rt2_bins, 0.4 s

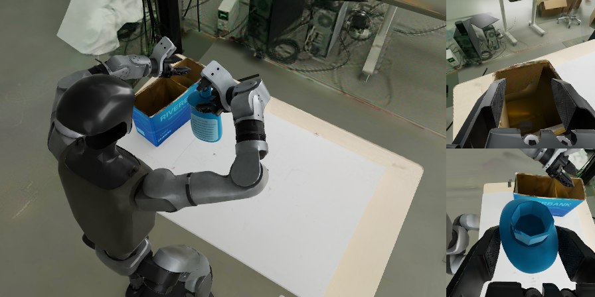R 271 -73 330, 8 78 -63, 100 -9 1, 56. L 461 132 195, 82 -38 -43, -43 -90 -2, 51. Camera -276 -453 1083, 49 29 -82, 52 -85 0

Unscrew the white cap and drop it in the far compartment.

0 138 160 127 129 129 126 196 129 156 138 123 117 127 98
